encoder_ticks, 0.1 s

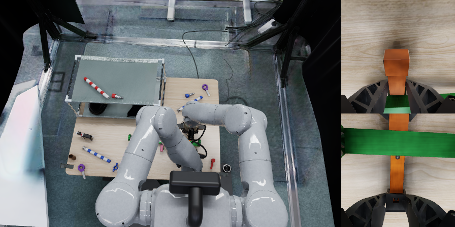R joints 0 -92 -57 -70 3 -21 32, 409 -25 28, -2 0 -100, 2 100 0, 24. L joints 0 -106 62 -101 5 43 -35, 307 -22 24, 48 -1 -88, 3 100 0, 20. Camera -23 53 1304, 38 2 -92, 5 -100 0
2046,1004,1397,1249,2084,1813,2414,24,2047,844,2750,895,2109,2539,1647,20

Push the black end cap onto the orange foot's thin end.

2046,1004,1397,1249,2084,1813,2414,11,2047,844,2750,895,2109,2539,1647,7
